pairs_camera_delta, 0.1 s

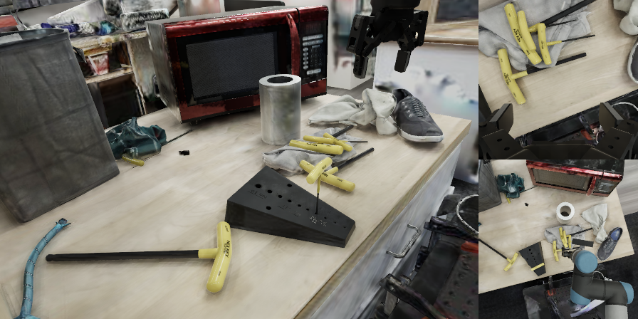R 257 -161 593, 2 86 51, 93 -20 30, 85. Camera 369, -8 -87 -48

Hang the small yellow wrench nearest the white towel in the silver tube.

position x=-32 y=+59 z=+73 rotation rx=+2.1 ry=-12.3 rz=-4.0
